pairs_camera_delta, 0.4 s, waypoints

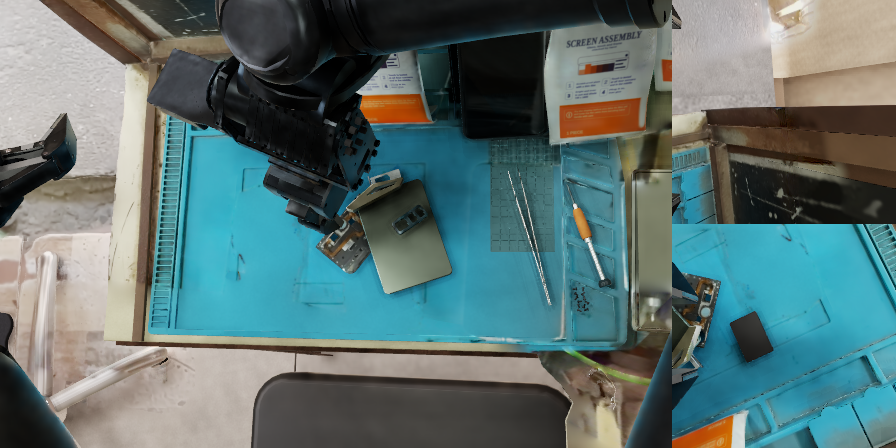R 5 -32 708, 19 20 96, 45 -89 10, 50. L -281 -99 690, 24 -69 68, 97 10 -24, 107. Camera 726, -23 -19 -96

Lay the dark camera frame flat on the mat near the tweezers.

R: position x=+34 y=+10 z=-11 rotation rx=+3.2 ry=+2.1 rz=+15.4 grip=+1
